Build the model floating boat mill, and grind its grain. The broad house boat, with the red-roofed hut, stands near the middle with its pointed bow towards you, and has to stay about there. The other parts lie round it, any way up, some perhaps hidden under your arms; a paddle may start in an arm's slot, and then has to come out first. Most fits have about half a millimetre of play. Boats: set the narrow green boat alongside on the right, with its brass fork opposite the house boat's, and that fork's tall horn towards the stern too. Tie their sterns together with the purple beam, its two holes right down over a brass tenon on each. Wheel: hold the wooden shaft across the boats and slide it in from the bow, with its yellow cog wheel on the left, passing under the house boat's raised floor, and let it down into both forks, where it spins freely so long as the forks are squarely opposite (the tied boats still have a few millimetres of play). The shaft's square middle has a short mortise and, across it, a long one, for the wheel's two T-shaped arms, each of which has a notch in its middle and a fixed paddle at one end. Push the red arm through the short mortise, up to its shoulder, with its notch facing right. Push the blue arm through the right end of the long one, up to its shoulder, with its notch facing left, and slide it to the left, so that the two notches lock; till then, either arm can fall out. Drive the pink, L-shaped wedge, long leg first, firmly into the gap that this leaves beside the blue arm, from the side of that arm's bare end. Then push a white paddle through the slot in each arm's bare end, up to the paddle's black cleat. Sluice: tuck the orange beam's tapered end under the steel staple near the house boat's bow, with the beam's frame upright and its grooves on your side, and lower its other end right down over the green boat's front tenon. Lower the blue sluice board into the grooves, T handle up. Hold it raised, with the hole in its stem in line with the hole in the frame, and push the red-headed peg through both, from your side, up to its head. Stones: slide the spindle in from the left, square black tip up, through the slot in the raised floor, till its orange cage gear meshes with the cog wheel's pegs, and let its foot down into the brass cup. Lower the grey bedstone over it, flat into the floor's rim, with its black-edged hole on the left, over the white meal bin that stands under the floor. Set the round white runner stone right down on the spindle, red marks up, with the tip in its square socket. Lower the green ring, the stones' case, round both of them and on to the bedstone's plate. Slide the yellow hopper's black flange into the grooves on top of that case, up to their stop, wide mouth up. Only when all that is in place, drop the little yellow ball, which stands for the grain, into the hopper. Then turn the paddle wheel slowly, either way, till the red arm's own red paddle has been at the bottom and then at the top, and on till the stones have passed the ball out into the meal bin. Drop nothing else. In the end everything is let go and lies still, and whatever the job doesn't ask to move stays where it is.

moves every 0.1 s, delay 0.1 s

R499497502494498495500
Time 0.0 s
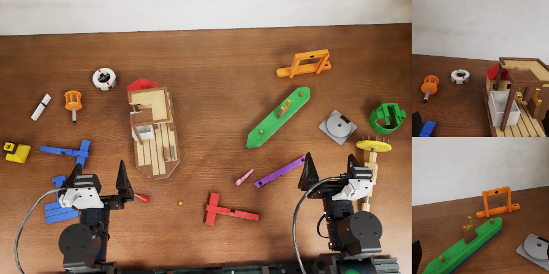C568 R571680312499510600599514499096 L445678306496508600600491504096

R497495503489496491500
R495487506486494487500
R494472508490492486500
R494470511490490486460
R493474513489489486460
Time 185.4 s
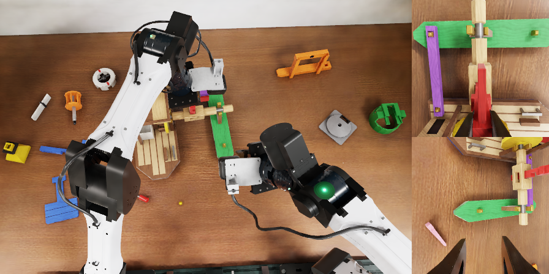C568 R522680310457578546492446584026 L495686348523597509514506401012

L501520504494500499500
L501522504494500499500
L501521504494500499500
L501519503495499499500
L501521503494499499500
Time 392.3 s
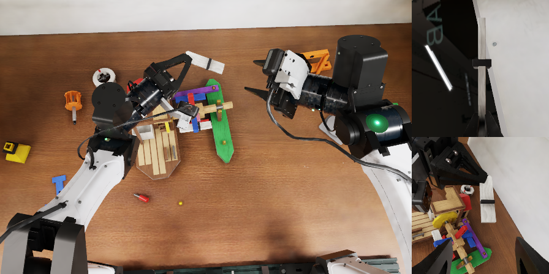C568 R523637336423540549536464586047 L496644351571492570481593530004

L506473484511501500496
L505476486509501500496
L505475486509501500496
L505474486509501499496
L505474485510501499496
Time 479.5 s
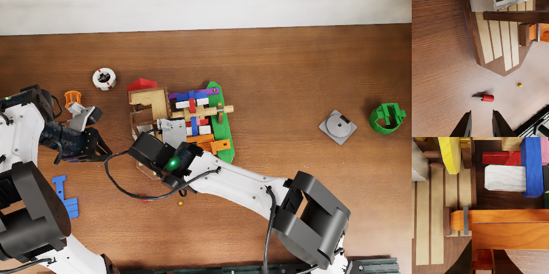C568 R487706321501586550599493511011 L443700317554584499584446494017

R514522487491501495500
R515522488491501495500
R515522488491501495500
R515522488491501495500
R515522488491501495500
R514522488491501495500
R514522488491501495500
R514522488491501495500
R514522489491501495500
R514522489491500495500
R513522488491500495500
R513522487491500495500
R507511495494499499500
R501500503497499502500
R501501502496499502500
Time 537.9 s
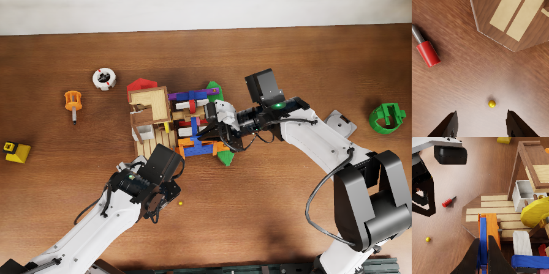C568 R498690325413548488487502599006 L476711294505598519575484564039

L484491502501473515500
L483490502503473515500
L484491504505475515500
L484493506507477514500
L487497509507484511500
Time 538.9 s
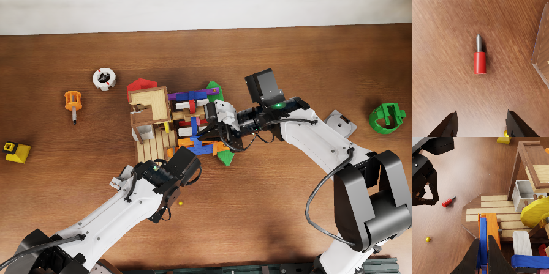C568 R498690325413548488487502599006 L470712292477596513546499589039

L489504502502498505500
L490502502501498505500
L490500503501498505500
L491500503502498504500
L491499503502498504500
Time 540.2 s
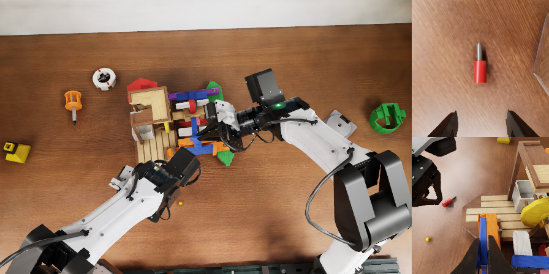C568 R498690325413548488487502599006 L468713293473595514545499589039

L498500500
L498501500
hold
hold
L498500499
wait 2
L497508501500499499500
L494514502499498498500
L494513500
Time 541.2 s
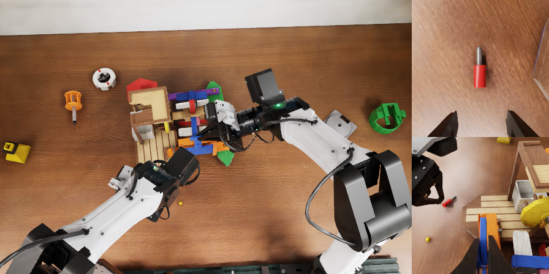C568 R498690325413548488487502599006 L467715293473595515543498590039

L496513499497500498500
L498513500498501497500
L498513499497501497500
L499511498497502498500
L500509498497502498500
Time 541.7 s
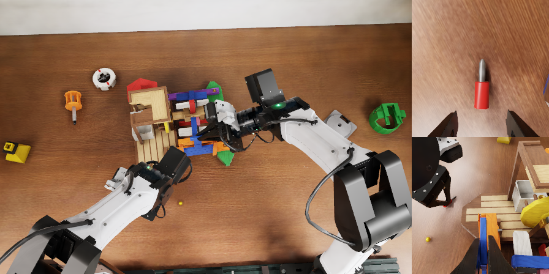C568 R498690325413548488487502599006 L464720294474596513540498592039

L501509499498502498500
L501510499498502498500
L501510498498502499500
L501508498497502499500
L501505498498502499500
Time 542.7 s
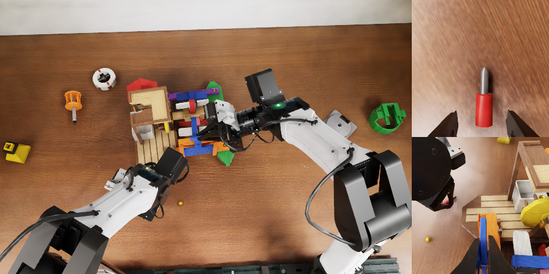C568 R498690325413548488487502599006 L463724294474596512540499591039

L503501499
L504500499
L504500499
L504500499
L504500499
L504500499
L504500499
L503500499
L502500500
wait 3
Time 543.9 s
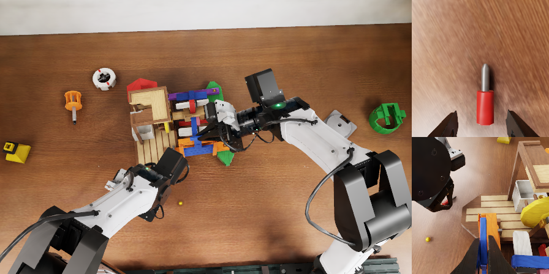C568 R498690325413548488487502599006 L463724294475596512541500591039

L501502501500501500500
L501505502499502500500
L501506501
L500506499
L499504498
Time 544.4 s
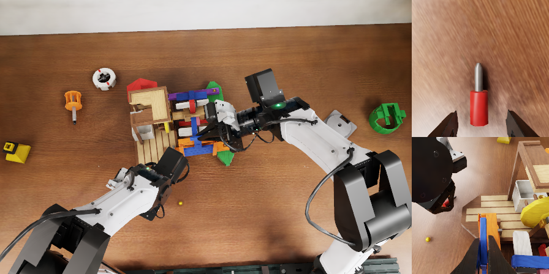C568 R498690325413548488487502599006 L464725295476596513543499590039

L499503499499500500461
L499502499499500500461
L499502499499500500487
L499502499499500500488
L499502499499500500488
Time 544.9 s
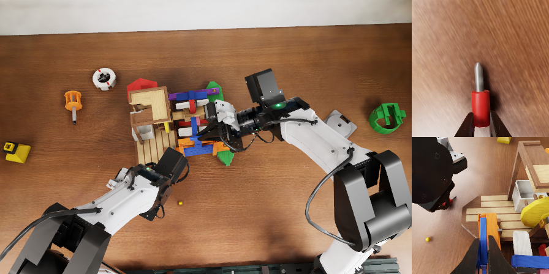C568 R498690325413548488487502599006 L464725295476596512544499590012

L499502498499500500488
L499502498
L499502498
L499502498
L499502498
L499502498
L499502499
L499502499
L499502499
L500490499
L501478500
L502468503501500499490
L508461514506501496490
L512464516508503494490
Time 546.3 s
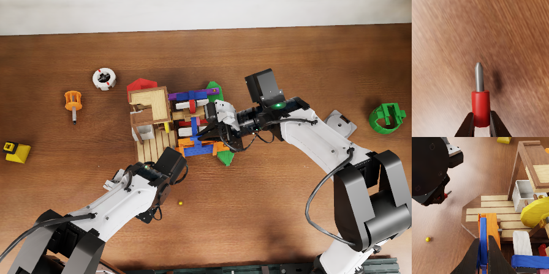C568 R498690325413548488487502599006 L463721292475596508544504590012

L514469515508505493490
L521475515509509490490
L527478516510513487490
L532480517511516485490
L534481515512518485490
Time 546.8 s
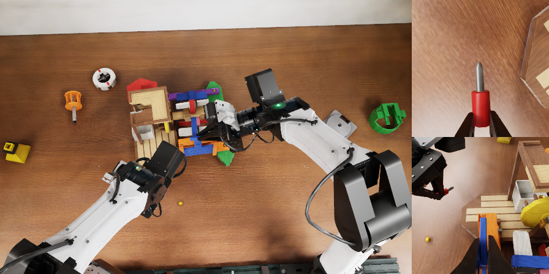C568 R498690325413548488487502599006 L469712298489597521551487585012

L533482510511519486490
L532484505510520487490
L531484504511521488490
L532484503511521489490
L531487502512521489490
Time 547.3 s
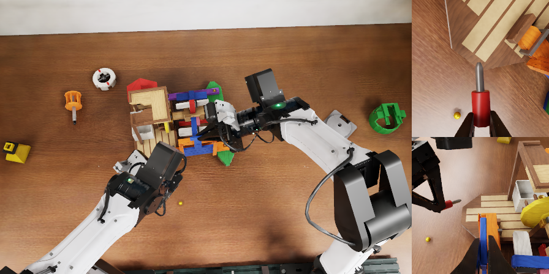C568 R498690325413548488487502599006 L481706303514592538564463567012

L531490501512521490490
L529492499512521491490
L530492498513521491490
L529490496514521491490
L528490494514521492490
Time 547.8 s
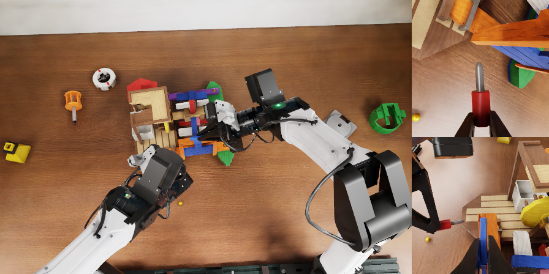C568 R498690325413548488487502599006 L490704306534581548570444544012

L526488493515521492490
L525488492515520493490
L518490492510515496490
L516490495509514497490
L516488499511513495490
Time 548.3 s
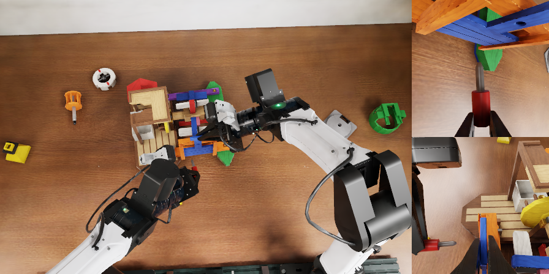C568 R498690325413548488487502599006 L498701305552567553571432517012

L513490502509511496490
L507495502504508498490
L505496505502505499490
L504496508502504499490
L504494509502503499490
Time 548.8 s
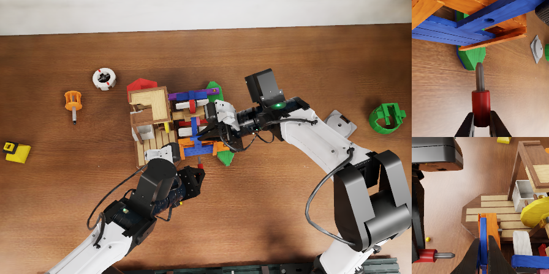C568 R498690325413548488487502599006 L501700306558562553570429506012

L504492509502503499490
L505489508503503498490
L507487508503502498490
L507486507504502498490
L507486507503502498490
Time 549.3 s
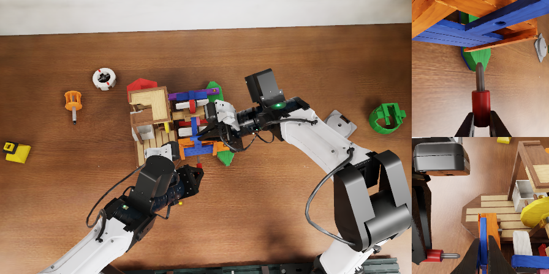C568 R498690325413548488487502599006 L500702307558563551571429506012

L507486507504502498490
L507485507504501498490
L507486507503501498490
L507486507503501498490
L507486507503501498490
L507486507503501498490
L507486507503501498490
L505488505503501498490
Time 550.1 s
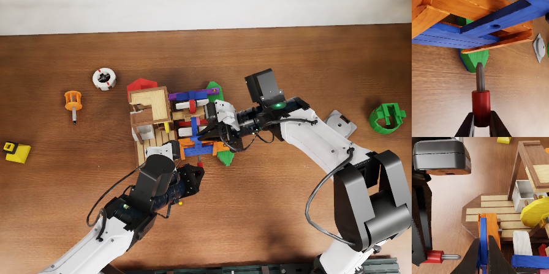C568 R498690325413548488487502599006 L501700308559562552570429505012

L503494503
L502497501
L502497500
L502497500
L502497501
L502497501
L502497501
L502497500
L502497500
L502497501
L502497501
L502497501
L501497501
R501501501 L501498501
R501502501 L501498501
R501502501 L502498500
R501502501 L502498500
R501502501 L501498501
R501502501 L501498501
L501498501
L501498501
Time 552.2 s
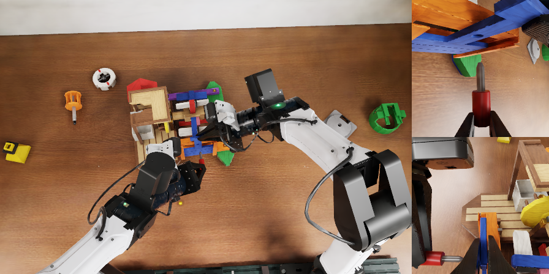C568 R498690325413548487487502599006 L501699309560561552570428504012

L501498501
L501498500
L502498500
L501498500
L501498501
L501498501
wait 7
L499500503499499502490
L499500506498498505490
L498501508498497507490
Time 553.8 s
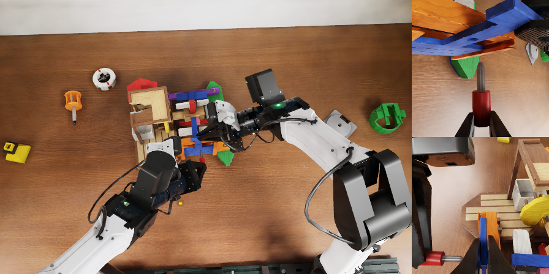C568 R499690325413548488487502599006 L502698310560561552570428504012

L496502509499496507490
L496503505499497506490
L496504502500498504490
L497503500500498503490
L497504499500499503490
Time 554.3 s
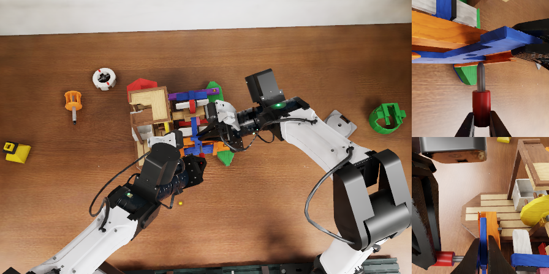C568 R499690325413548488487502599006 L501697312556564553573432506012

L497504499
L498504499
L498503499
L498503499
L498503499
L498503499
L498503499
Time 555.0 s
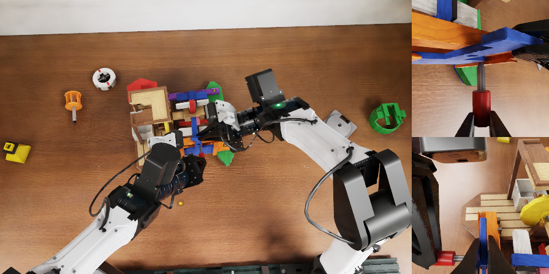C568 R499690325413548488487502599006 L501697312555564553573432506012

L498503499
L498502499
hold
hold
hold
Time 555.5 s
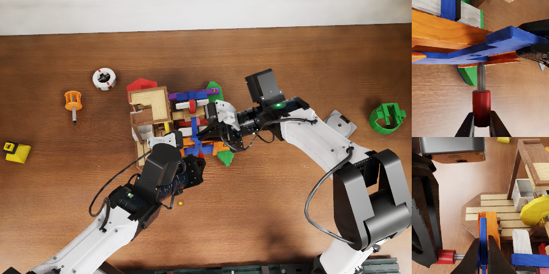C568 R499690325413548488487502599006 L501698312554565553574433507012

L498502501499499500490
L497502503498499500490
L498502503
L499501503
L499500502
hold
L499500502
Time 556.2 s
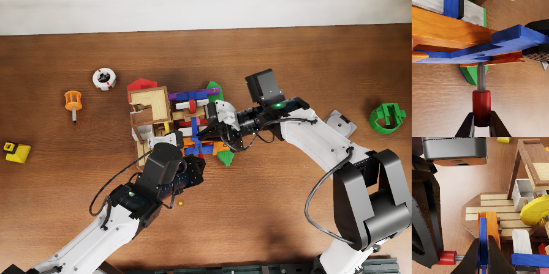C568 R499690325413548488487502599006 L501699312553566552575434508012

L499500502
L499500502
L499499502
L499499502
L499499502
L498500501
L498500501
L498500501
L498500501
L498500501
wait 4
L500499501
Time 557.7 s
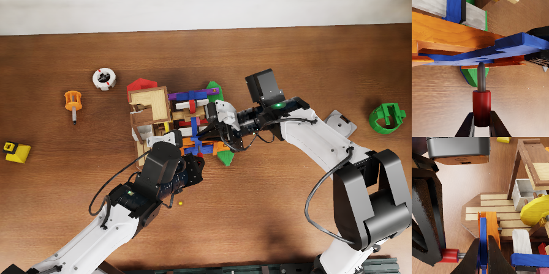C568 R499690325413548488487502599006 L500699313553566553575434508012

L500499502
L500499504
L500499505
L500499505
L500498505
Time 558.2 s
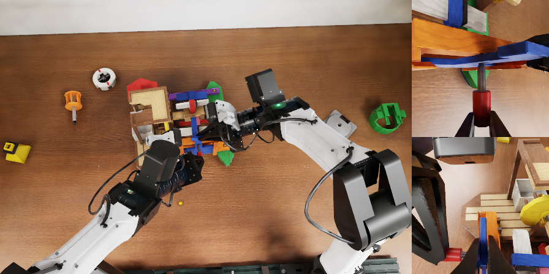C568 R499690325413548488487502599006 L500699314553567552574434509012

L501498505
L500499506
L500499506
L500499506
L500500505
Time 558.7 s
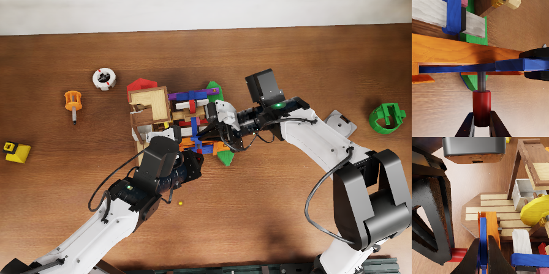C568 R499690325413548488487502599006 L500698315554566552574434508012

L500500503
L500500502
L500500502
L500500502
L500500502
L500500502
hold
L500500500
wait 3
L500500500500500500509
L500499501
L499499502
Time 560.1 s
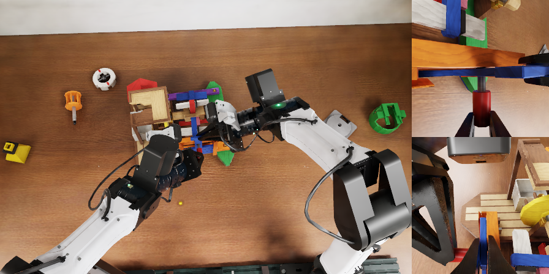C568 R499690325413548488487501599006 L500698316554566552574434508012

L499499503
L499499504
L499499505
L499499506
L498498508
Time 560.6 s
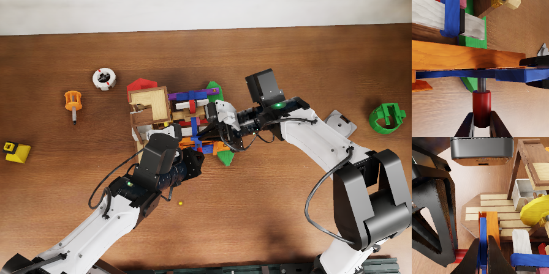C568 R499690325413548488487501599006 L500699316555567550574433508012

L497497509
L496497510
L496496509502498501500
L495495509502497501500
L495495509503497501500
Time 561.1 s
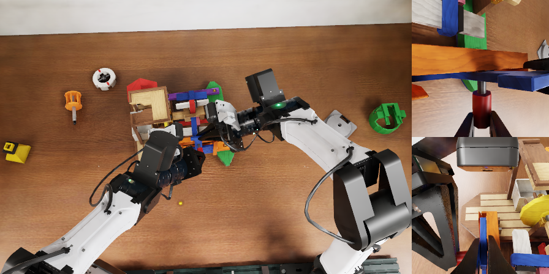C568 R499690325413548488487501599006 L501699316556567548574433507012

L495495508503497501500
L496495507503497501500
L496495506502497501500
L495495506502497501500
L496495507503497501500
L496495507503497501500
L496495506502497501500
L495495506502497501500
L496495506502497501500
L496495506502497501500
L496495506503497501500
L496495506502497501500
L496495506502497501500
L496495506502497501500
L496495506502497501500
L496495506502497501500
L496495506502497501500
L496495506502497501500
L496495506503497501500
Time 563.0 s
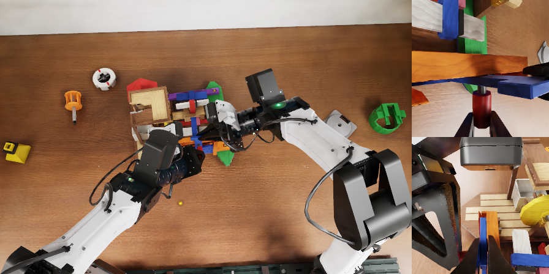C568 R499690325413548488487501599006 L501699317556567549574433508012

L500500500500500500500
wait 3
L499499501
L499498502
L498497503501499499500
L498497504
L498497504
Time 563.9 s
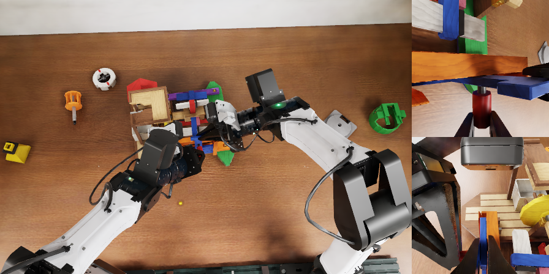C568 R499690325413548488487501599006 L501699317556567548574433508012

L498497504
L498497504
L498497504
L498497504
L498497504
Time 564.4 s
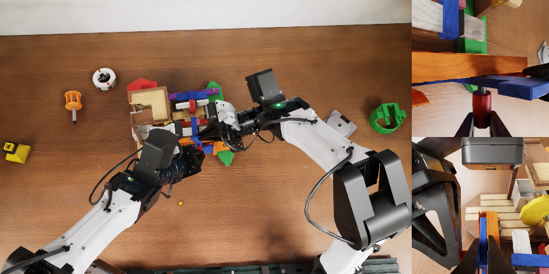C568 R499690325413548488487501599006 L500699317556567548574433508012

L498498503
L498498503
L498498503
L498498503
L498498503
L498498503
L499498503
L499498503
L499499502
L499499502
L499499502
L499499502
L499499502
L498499502
L499499502
L500501498499500500514
L502503495498501500508
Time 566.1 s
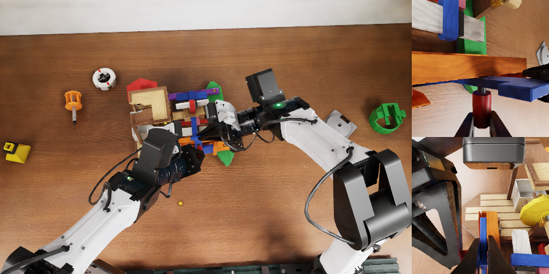C568 R499690325413548488487501599006 L500698318556567549573432508015

L505506489496504499500
L509510483494506499507
L509510483494506498509
L509510483494506498505
L509510482493506498500
